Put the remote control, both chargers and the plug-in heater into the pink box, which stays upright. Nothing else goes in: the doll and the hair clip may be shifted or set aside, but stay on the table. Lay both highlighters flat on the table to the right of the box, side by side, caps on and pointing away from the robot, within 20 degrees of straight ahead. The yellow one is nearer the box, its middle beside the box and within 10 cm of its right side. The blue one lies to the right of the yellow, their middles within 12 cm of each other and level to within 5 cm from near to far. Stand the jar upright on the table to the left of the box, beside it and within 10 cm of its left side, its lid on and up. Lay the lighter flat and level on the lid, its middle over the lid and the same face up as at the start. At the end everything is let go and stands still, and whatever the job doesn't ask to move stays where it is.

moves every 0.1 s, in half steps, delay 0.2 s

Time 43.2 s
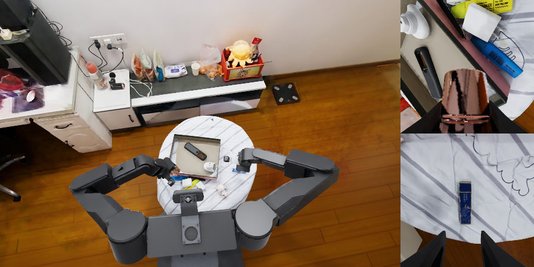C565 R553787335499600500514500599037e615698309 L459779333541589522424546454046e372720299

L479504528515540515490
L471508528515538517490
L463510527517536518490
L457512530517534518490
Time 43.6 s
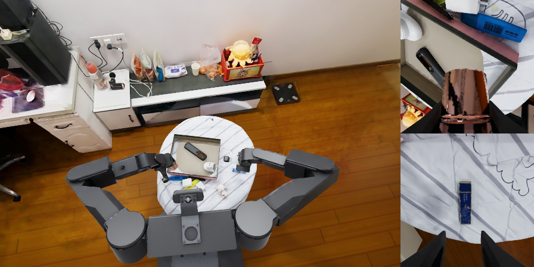C565 R553787335499600500514500599037e615698309 L457777340539589523409542491046e373708306

L455514532517532518490
L457514536519532516490
L457514534519532514490
L453514536519532512490
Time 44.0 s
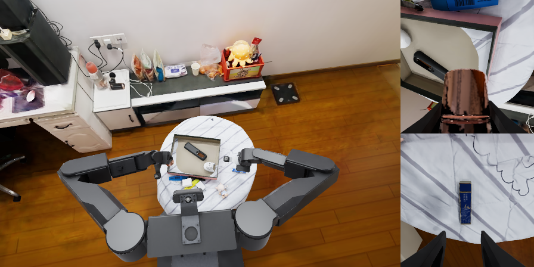C565 R553787335499600500514500599037e615698309 L453777346538589526408534520046e372699307

L452514538519530512490
L450514542521530512490
L452512542521532508490
L450512542521530508490
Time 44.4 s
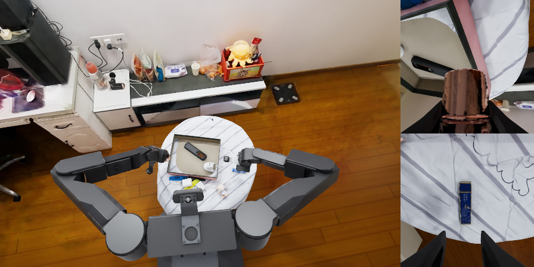C565 R553787335499600500514500599037e615698309 L448777352542586530417524550046e371694306

L446514545523528508490
L450512546524528506490
L450518544522530504490e496508496
L452522546522530504490e500514498
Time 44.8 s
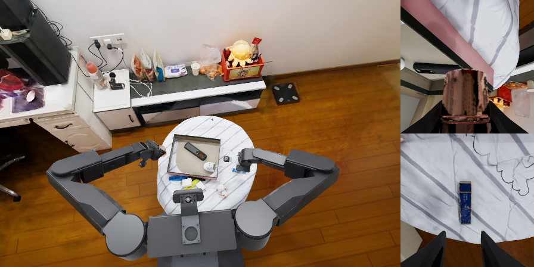C565 R553787335499600500514500599037e615698309 L443777358550581532434511574046e370692305

L466548539516514501490
L486576523508506503490
L508586501500506504490
L527578494
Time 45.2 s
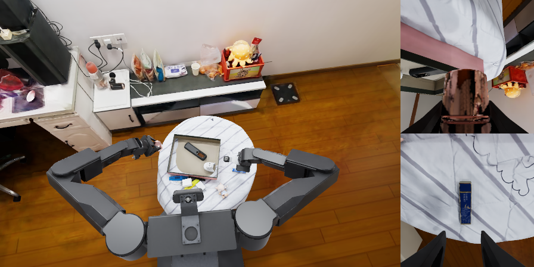C565 R553787335499600500514500599037e615698309 L438783365555576535447499585046e371696306

L519564494
L509556493
L507550495
L510548495
